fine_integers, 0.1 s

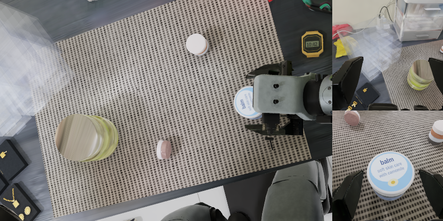R 190 -132 32, 24 82 -51, 96 -29 -1, 70. L 152 283 225, 90 -34 -27, -35 -94 3, 82. Camera 90 -226 771, 16 30 -94, -24 -91 -33
18975,-13157,3168,-18601,-13664,-10457,7013,15195,28331,22458,22998,-3865,17368,8180

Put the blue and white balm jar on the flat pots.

18888,-12738,2975,-18374,-13671,-10414,3686,15195,28304,22478,22986,-3883,17369,8180
